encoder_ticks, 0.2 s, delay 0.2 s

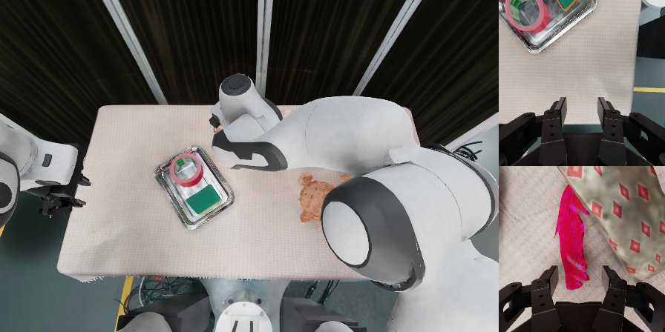R joints 2 42 25 -105 -27 140 -55, 575 27 25, -1 -1 -100, 80 -61 0, 52. L joints 9 -34 9 -154 7 120 57, 335 365 273, 0 1 -100, -100 -2 0, 38. Camera 188 -22 846, 36 2 -93, 4 -100 -1
2068,2524,2336,856,1742,3641,1421,52,2148,1657,2156,291,2123,3419,2699,38

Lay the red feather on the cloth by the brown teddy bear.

2073,2538,2330,862,1735,3650,1426,52,2148,1657,2156,291,2123,3419,2699,38
